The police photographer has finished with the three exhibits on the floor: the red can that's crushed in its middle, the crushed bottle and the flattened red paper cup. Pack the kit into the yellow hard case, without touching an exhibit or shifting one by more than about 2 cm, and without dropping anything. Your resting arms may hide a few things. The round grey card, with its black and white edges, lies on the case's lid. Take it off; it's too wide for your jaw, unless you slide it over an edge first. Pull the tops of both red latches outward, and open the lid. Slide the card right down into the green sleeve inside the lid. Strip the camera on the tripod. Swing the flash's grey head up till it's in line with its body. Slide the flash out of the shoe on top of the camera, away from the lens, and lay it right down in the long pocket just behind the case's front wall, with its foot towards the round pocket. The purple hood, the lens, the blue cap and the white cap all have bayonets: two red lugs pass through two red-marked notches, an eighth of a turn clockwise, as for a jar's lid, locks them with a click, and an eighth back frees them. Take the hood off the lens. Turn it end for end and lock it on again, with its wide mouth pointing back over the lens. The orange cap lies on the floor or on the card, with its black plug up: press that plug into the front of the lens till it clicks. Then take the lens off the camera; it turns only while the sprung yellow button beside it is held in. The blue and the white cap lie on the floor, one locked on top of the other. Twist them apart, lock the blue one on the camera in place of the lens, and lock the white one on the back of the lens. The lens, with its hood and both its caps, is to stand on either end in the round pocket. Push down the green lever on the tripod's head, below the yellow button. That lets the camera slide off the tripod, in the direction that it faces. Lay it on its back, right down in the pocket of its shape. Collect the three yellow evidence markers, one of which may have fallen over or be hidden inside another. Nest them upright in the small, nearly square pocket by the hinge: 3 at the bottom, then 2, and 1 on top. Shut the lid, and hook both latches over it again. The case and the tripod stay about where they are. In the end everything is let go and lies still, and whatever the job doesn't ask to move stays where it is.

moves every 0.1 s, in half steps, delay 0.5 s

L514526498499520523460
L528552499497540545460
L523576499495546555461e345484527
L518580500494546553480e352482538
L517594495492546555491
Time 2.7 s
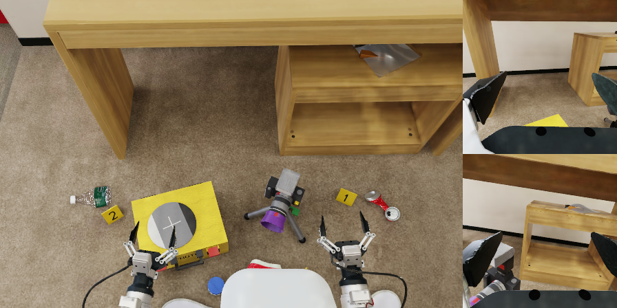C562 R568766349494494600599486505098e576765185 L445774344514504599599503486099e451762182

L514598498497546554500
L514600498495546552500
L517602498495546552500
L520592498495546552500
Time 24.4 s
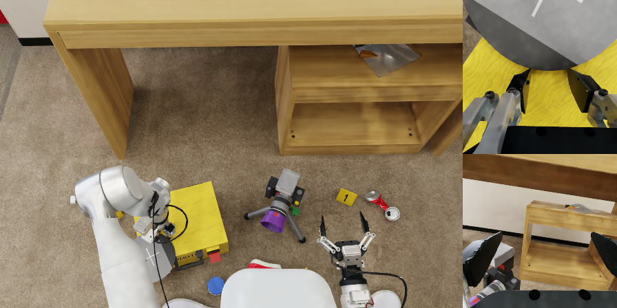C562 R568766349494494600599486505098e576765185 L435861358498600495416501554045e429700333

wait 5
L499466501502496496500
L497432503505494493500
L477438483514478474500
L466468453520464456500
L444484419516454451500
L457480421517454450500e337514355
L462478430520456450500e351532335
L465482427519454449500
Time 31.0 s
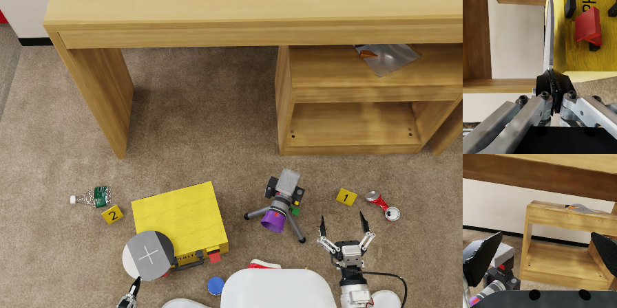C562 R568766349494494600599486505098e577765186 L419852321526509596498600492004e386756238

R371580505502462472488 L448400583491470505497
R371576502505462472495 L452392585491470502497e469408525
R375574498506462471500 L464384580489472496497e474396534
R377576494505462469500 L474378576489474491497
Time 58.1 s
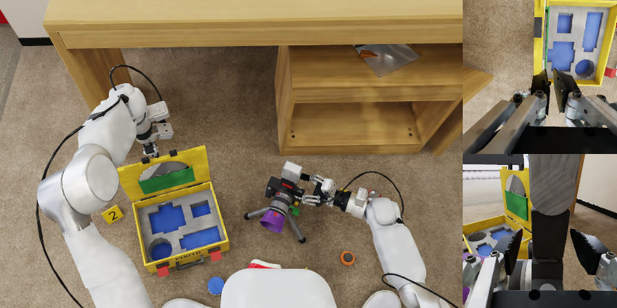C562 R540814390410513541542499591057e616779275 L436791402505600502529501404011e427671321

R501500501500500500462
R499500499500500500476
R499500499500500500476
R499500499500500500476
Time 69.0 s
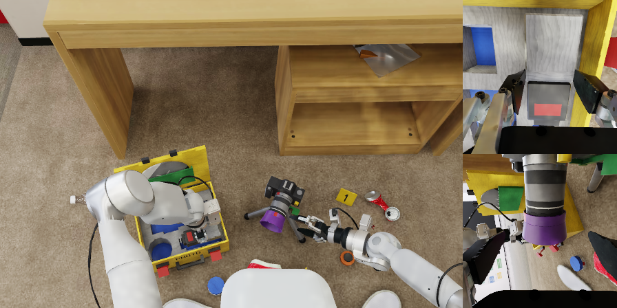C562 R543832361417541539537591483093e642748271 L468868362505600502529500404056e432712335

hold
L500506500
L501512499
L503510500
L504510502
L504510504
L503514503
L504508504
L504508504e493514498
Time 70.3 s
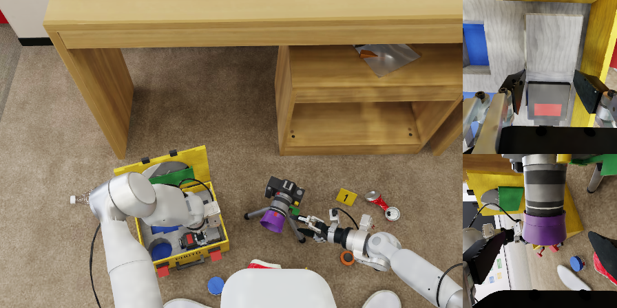C562 R543832361417541539537591483093e642748270 L468872361504600501529499404056e433715335

L501510501
L503508503
L504508502
L504508502
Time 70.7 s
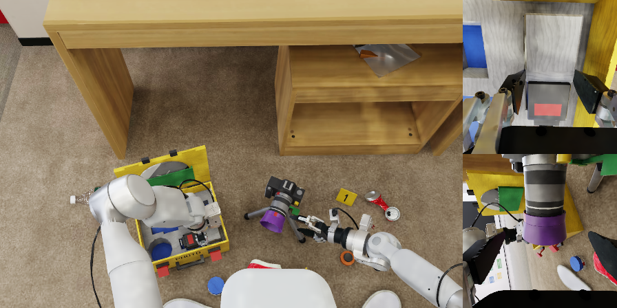C562 R543832361417541539537591483093e642748270 L468875361504600501529500404056e432718335

L504508502
L505508503
L500500500
hold
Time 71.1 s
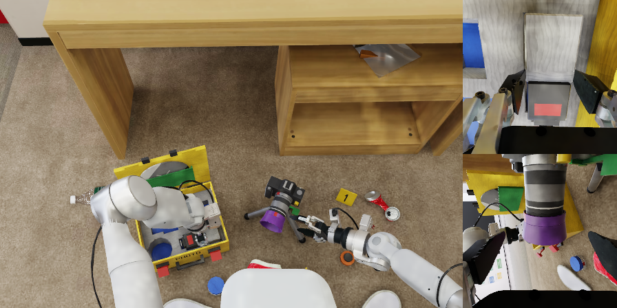C562 R543832361417541539537591483093e642748270 L468877361504600501529500404056e432719335

hold
hold
hold
R477514513509498522500
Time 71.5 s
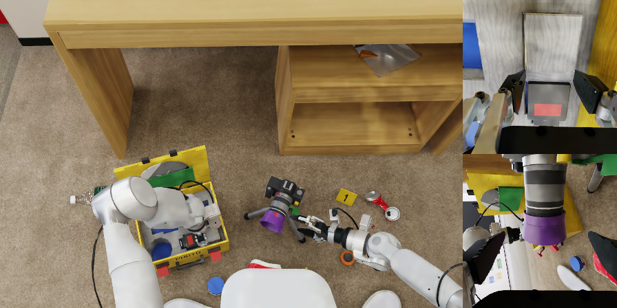C562 R543832361417541539537591483093e642748270 L468877361504600501529499404056e433720335

R453528525520498544500
R446548526520500547500
R449550524516502542500
R456532526514502533500
R458524521511502528500
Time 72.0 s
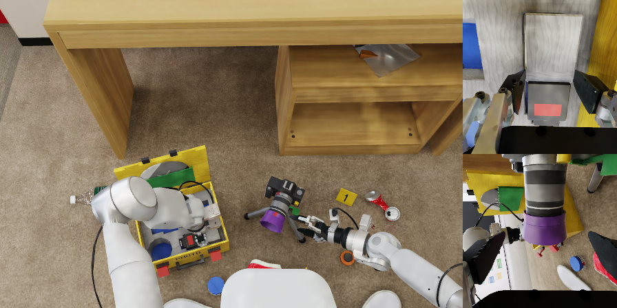C562 R540831363413529540527596490093e636755273 L468877361504600501529500404056e433720335

R477514513505500514460
R490512506500500503460
R503502503500500500465
R501500501500500500479
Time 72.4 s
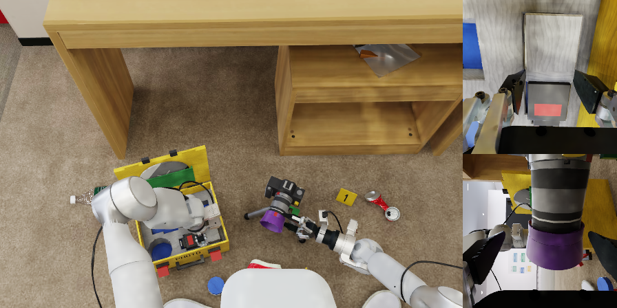C562 R531836367409500542501600501093e624770279 L468877361504600501529500404056e433720335

R500500503500500500479
R500500503500500500479
hold
hold
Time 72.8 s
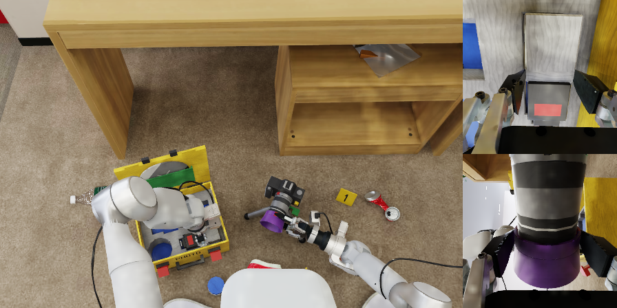C562 R528838368409493542494600504071e616776282 L468877361504600501529500404056e433720335

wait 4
R500502500494500487490
R500504500486500472490
R506504498484500464490
R507502499487500464490
R507502499487500464490
R507502499487500464490
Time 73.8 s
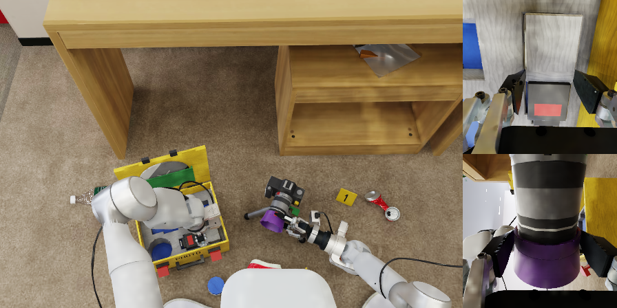C562 R527838369409500542500600500071e620773281 L468877361504600501529500404056e433720335

R509502498487500464490
R507502496487500464490
R506502498487500464490
R507502499487500464490
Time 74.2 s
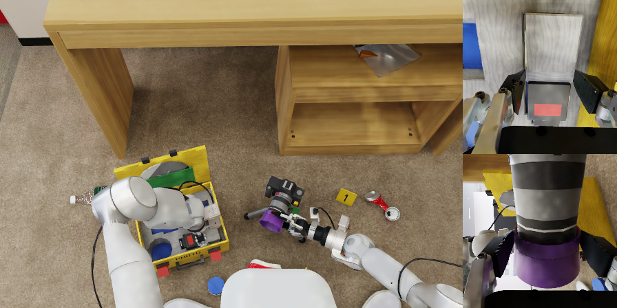C562 R527839369412523540521597490071e628765279 L468877361504600501529500404056e433720335

R507500499489500472490
R506500500491500478490
R504500499494500481490e503484519
R503500500495498483490e502486520
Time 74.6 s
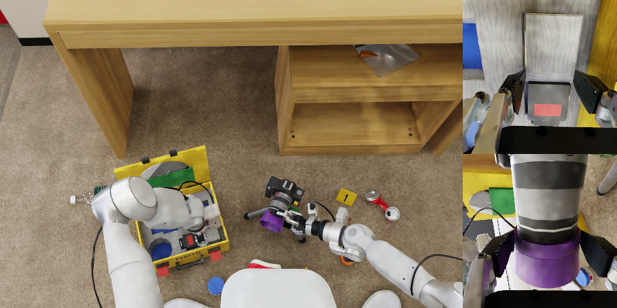C562 R528840369422551536547586478071e634758279 L468877361504600501529500404056e433720335

R503500500494498484490
R501500501494500484490
R500500500498500491490
hold
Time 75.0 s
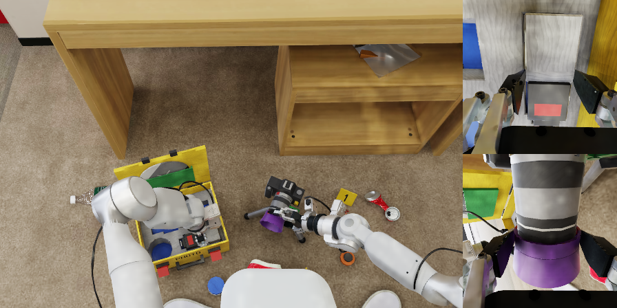C562 R528840368430564533558577473071e634755282 L468877361504600501529500404056e433720335

hold
hold
R500498500501500501490
R500498500504500504490
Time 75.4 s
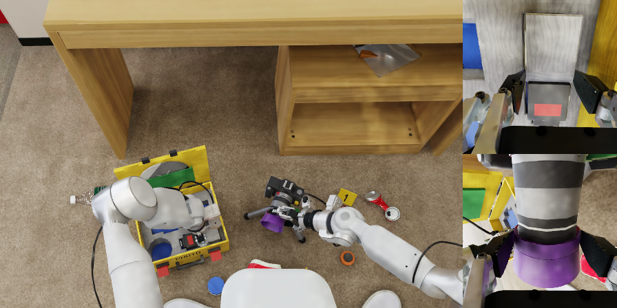C562 R529841368436571530565570470071e634754285 L468877361504600501529500404056e433720335

R499498496
R498500489
R492500485
R490500482
R491500481
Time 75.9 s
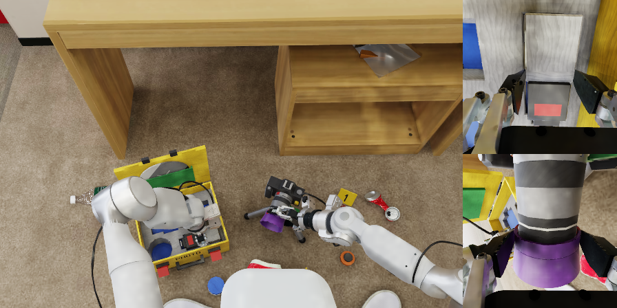C562 R528840368435570530564571472071e634754284 L468877361504600501529500404056e433720335

R493500480
R492500485
R495502491
R496500493
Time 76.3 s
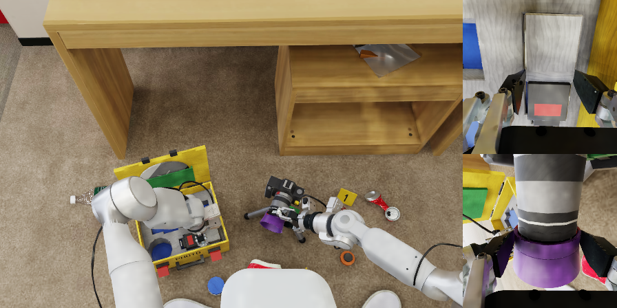C562 R528840367435570531564572472071e635753283 L468877361504600501529500404056e433720335

R496500493
R495500494
R496502496
R497502497
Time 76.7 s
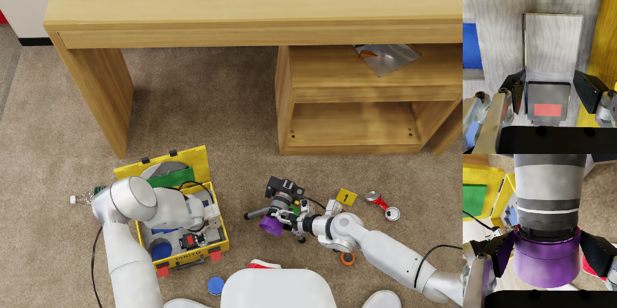C562 R528840365435570531564572472071e635753283 L468877361504600501529500404056e433720335

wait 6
R479500455501498499490 L500498500499500501514
R457500410501496499490 L500498500499500501508
R463500418523468487490 L500452500500500500506
R485498462547442475490 L499404501
R501496499556434469490 L507396478496512501527
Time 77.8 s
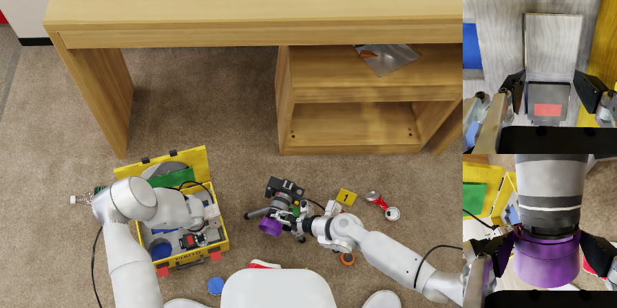C562 R527840365435569531564572472071e635753282 L468877361504600501529500404056e432720335

R503496503556434469490e499490514 L516418451494524502527
R503498503556434469490e499490514 L527450401490548504520
R500496503556434469490 L538470371488566505506
R500494506557432471490 L541502357493570504500
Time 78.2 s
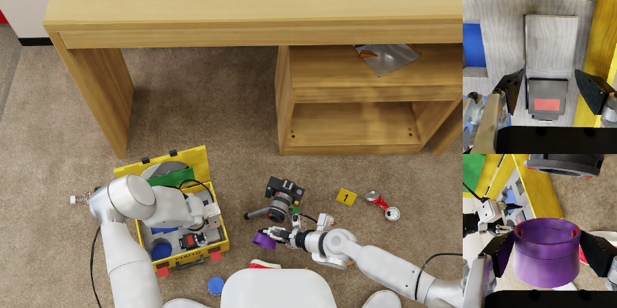C562 R521841352436571529575565508071e636753281 L468865362504600501527500404067e432712335

R497494503557432471490 L538526365499568501500e530522513
R498496504557432471490 L531568372503562500500e525574516
R497496503556430472490 L533600380504554499500
R497496503554430471490 L517568423503530500500
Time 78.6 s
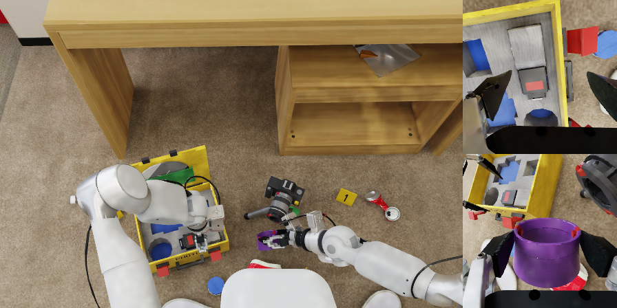C562 R522841352438574528568532566071e636749285 L474856344501600496492497400090e434702335

R500496503554430471490 L500524470499508501500e493534498
R497494503553428472490 L495500507e473510494
R499496501553426472490
R498496504553426472490e495486518
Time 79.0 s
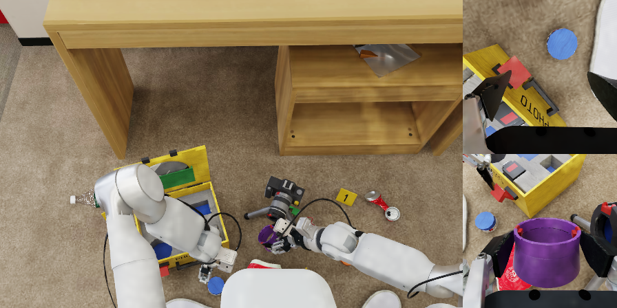C562 R522841353440575528533492594071e636745290 L480868324501600500455500411090e439707337

R500496503551428471490e495490515
R498494504553430472490
R494494502551428473490
R496496498529458485490 Le486506496
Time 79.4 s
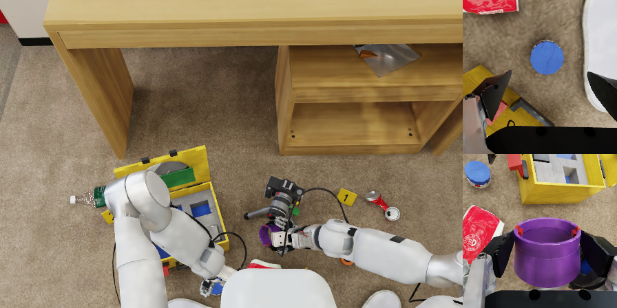C562 R522841353442577527477453585071e635740295 L481871320500600499452500412090e441715338

R496494501509488498490 Le487506498
R497496500
hold
hold
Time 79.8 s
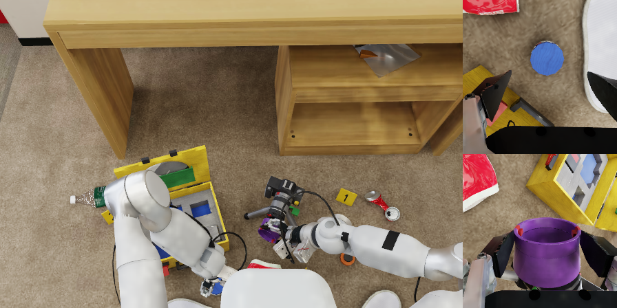C562 R523841353445579526431439538071e634738299 L481871320500600499452499412090e440715338

hold
hold
hold
hold
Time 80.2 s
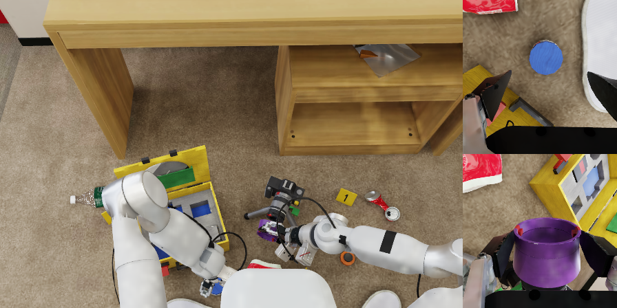C562 R522841353444579526428438533071e633736300 L480871320500600499452499412090e439715337

hold
R502500506
R505500512
R508500515
R508498515
R506498516
R507498517
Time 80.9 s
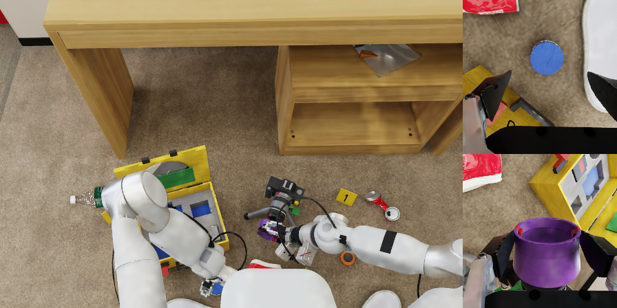C562 R522841353444579526428438532071e634736300 L481871320500600499452499412090e439715337

R507498517
R505498517
R505498517
R505498517
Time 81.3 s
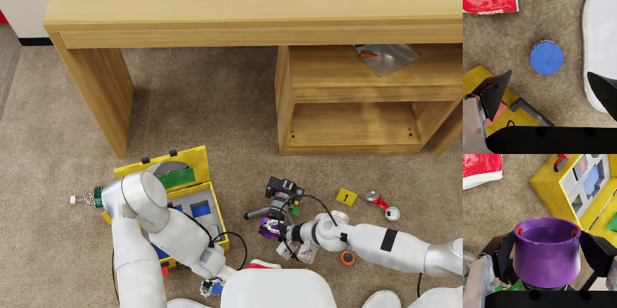C562 R524841355444579526428438532071e634736300 L481871320500600499452499412090e439716337

R505498517
R503498516
R503498516
R502498517
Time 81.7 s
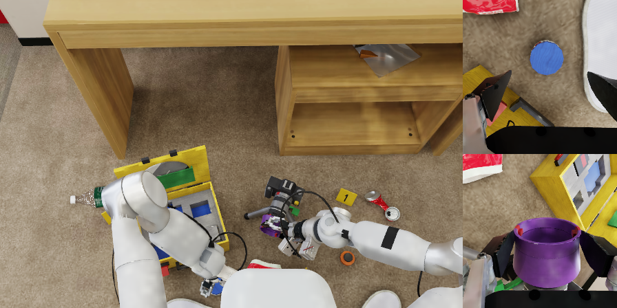C562 R525841358444579526428439532071e634735300 L481871320500600499452499412090e439716337

R503498516
R503496516
R503498516
R503498519
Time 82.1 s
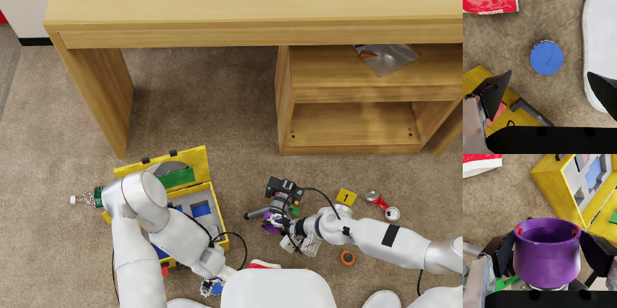C562 R526841360444579526428439532071e633735301 L481871320500600499452499412090e439716337

R503498516
R503496519
R502498514
R503498516
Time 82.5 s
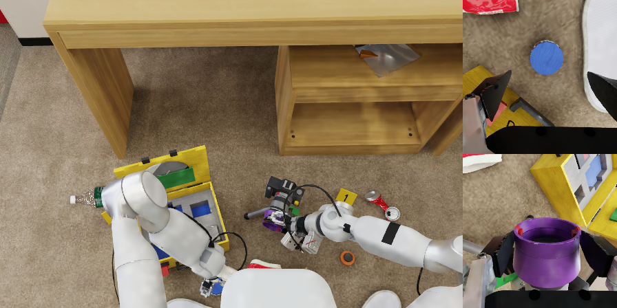C562 R528841362444579526428439532071e633735301 L481871320500600499452499412090e439716337

R503498516
R502498514
R502498514
R503498516
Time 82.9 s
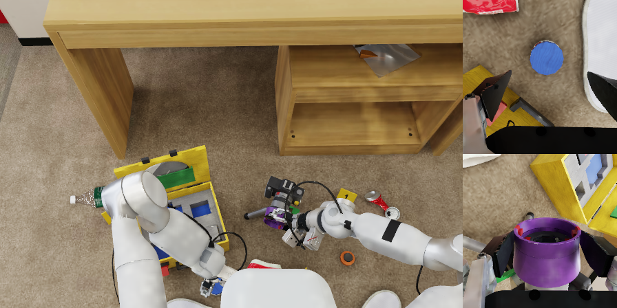C562 R528841365444579526428438532071e633735302 L481871320500600499452499412090e439716337

R502496514
R503496516
R503498516
R502498514
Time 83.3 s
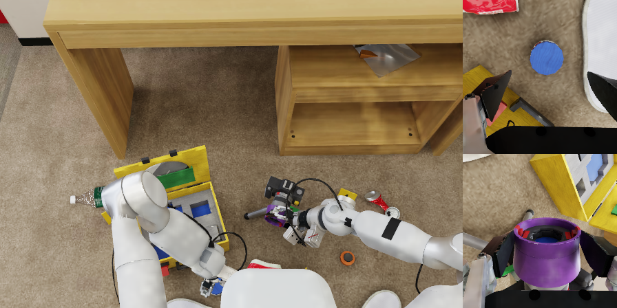C562 R529841366444579526428439532071e633735302 L481871320500600499452499412090e439716337

R499498508
R501498507
R501498507
R501498507
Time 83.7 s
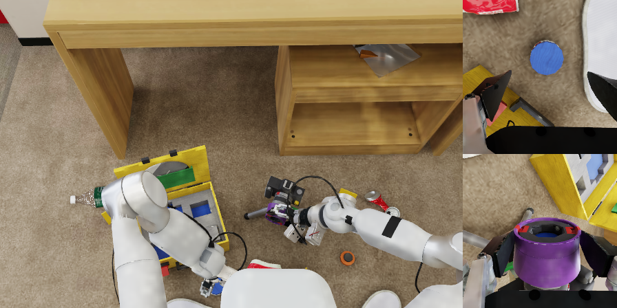C562 R530841368444579526428439532071e632735303 L481871320500600499452499412090e439716337

R501498507
R502498506
R500500500
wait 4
R501500501506500513490
R500498503510500526490
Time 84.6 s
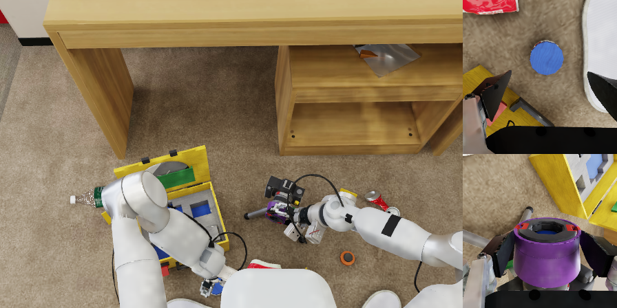C562 R530841369444579526428438532071e632735303 L481871320500600499452499412090e439716337

R507502502511502530490
R505502503514500531490
R504500502514500531490
R500500500500500500490
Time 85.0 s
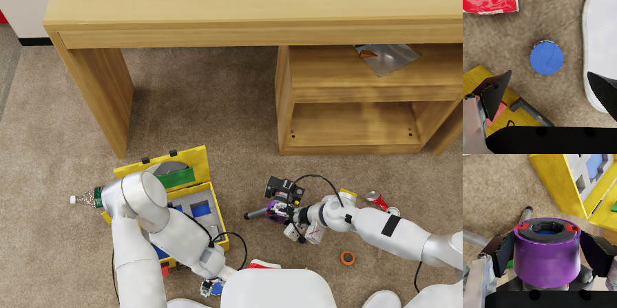C562 R529840369441576527430435530071e633735302 L481871320500600499452499412090e439716337

R500500500500500500490
R497494503504498504490
hold
R497498500505500514490
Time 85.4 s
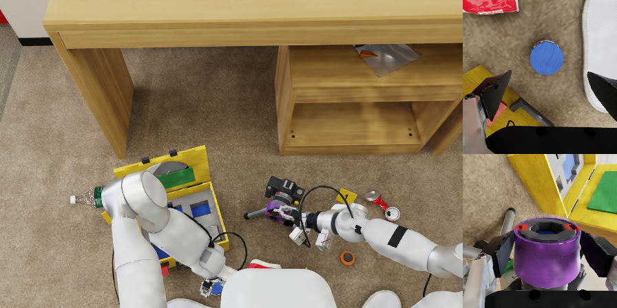C562 R529840369426559533446419524071e635738297 L481871320500600499452499412090e439716337

R497496500511500528490
R500498500514500531490
R499500501512500529490
R497498503511500530490
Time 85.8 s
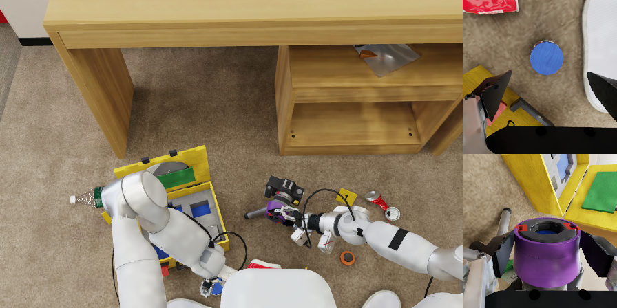C562 R529840369426558533446419523071e635740296 L481871320500600499452499412090e439716337

R496498501512502532490
R499500501512502529490
R499500501511500528490
R497500503509500522490
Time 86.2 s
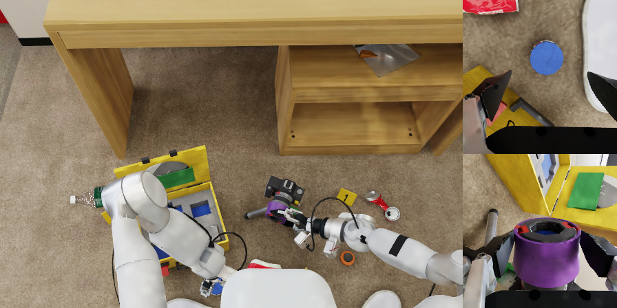C562 R529839369416540537463408515071e633745295 L481871320500600499452499412090e439716337

R497500503506500516490
R499500501505500514490
R499500501505500514490e479534494
R499500501505502514490e476534494
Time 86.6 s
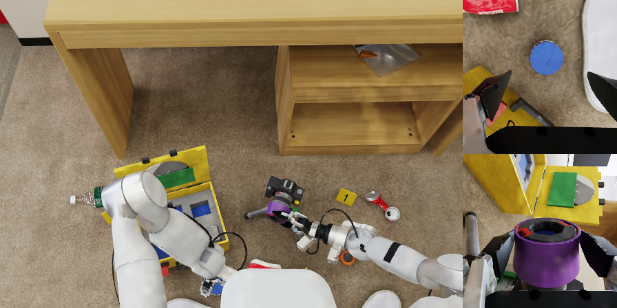C562 R529838369410518540483402506071e629753295 L481871320500600499452499412090e439716337

R499498501505502514490
R499500501502500509490
hold
R500500500
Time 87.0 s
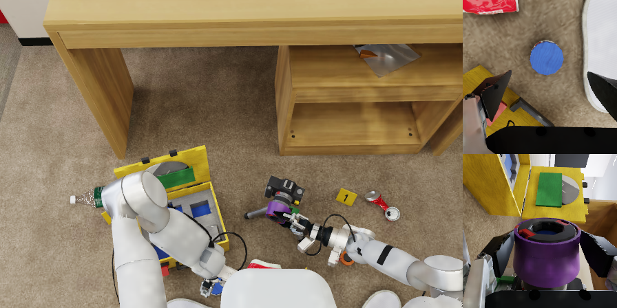C562 R529838369409505540495400501071e624759295 L481871320500600499452499412090e439716337

hold
hold
hold
R500500500500500500522 L497556500500522500500
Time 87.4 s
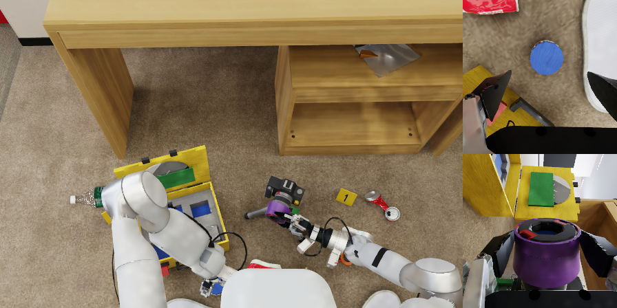C562 R529838369409500540499400499071e622763295 L481871320500600499452499412090e439716337

R500500500500500500522 L497612500500544500500
R525490489490500477519 L490612495500532503500
R550480475479500452506 L490580504501508501500e495578486
R570454470478500445500 L495538507501500501460e471546485
R560446465476498446500 L500512503500498500460
